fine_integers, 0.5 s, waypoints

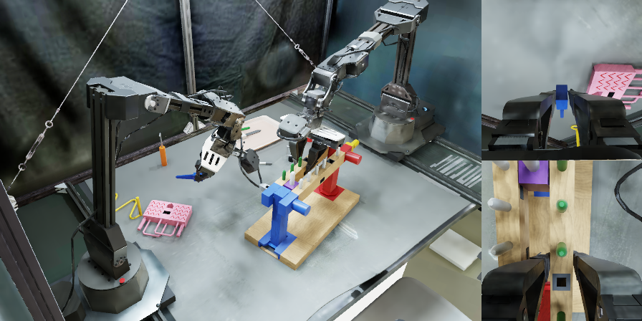R -60 -4 158, -6 26 -96, 98 21 -1, 20. L 151 159 78, 31 26 -91, -67 75 -1, 12. Camera -573 586 755, 63 -49 -60, -62 -79 0
-6011,-371,15754,-18340,-22645,-2419,1988,15064,15942,7818,-9795,25588,1897,1220

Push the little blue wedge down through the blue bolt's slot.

-5990,-359,15757,-18349,-22636,-2424,0,9406,16222,21269,-10557,29117,-901,0
